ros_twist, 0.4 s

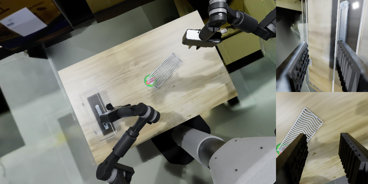R 503 -237 234, 1 0 -100, -71 -70 0, 32. L 524 318 129, 32 57 -76, -17 -75 -64, 28. Camera 446 165 1169, 6 -6 -100, -64 -77 0

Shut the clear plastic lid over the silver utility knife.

right_twist: {linear: {x: 0.000, y: 0.000, z: 0.000}, angular: {x: 0.00, y: 0.00, z: 0.00}}
right_gripper: {position: 0.032}
left_twist: {linear: {x: -0.011, y: -0.050, z: 0.009}, angular: {x: 0.00, y: 0.00, z: 0.00}}
left_gripper: {position: 0.038}
